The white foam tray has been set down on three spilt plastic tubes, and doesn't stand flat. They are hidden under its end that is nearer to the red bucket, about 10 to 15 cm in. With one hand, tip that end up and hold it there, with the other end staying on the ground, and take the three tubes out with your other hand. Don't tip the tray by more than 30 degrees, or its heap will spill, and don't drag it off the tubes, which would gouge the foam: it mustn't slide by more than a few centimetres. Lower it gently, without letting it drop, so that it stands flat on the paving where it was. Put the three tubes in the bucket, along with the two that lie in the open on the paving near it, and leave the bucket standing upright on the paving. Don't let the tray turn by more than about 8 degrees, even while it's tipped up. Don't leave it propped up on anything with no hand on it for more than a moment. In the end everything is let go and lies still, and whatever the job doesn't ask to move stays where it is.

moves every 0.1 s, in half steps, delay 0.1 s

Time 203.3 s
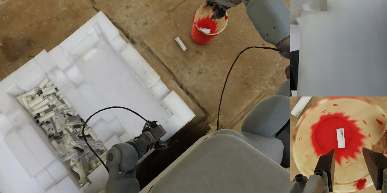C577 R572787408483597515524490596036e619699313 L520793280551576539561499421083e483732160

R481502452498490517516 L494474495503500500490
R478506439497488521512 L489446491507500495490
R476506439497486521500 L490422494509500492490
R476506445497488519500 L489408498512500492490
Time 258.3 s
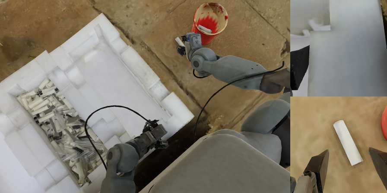C577 R545820386486582556597500524052e618711300 L520791281552575541561501421082e469730161

R493544526 L491516492496498505520
R491556529 L491514489496500505516
R495558530 L491512489496500505505
R499536520501502498460 L491514489495500506500e520502496
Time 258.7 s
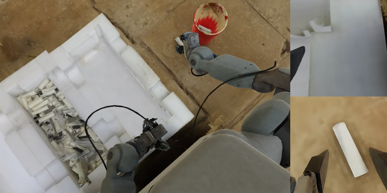C577 R543828391486582556597501524052e612714301 L520791281552575541561501421100e470730161

R502514507501502498460 L489516491496498505500e521504497
R497504500500500500460 L494516492
R494502498500500500477 L491520489495498503500
R494502498500500500482 L491520489495500506500
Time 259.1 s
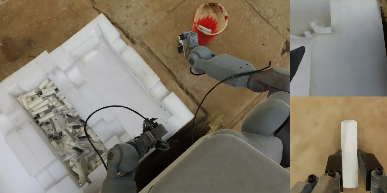C577 R544831393487581556597500523019e609716301 L520790281552575541561501421101e472730160

R494502498499498502482 L489520491496500505500
R494502498499498502482 L491518492
R499466492 L480472483501496498500
R503430484 L471428475505494491500
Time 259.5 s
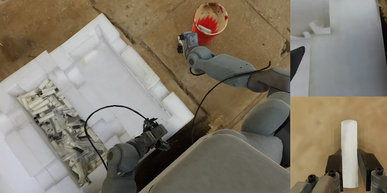C577 R543831392486582556597501523019e609716301 L521790281552575541561501421101e472730161

R499410483e551472486 L465404473509494489500
R491410479e547474482 L466402476511494491500e514476446
R492448485 L476450482503496497500e519486469
R493480496 L485494490
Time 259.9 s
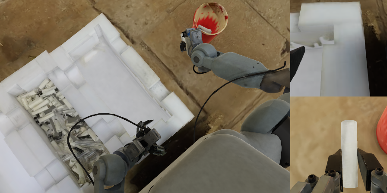C577 R545815389487582556597500523019e618711299 L516768277558566548563501423101e471726151

R497500495 L491518492
R498502496 L491520492
L491520492
L491520492
L492520493
L492520493
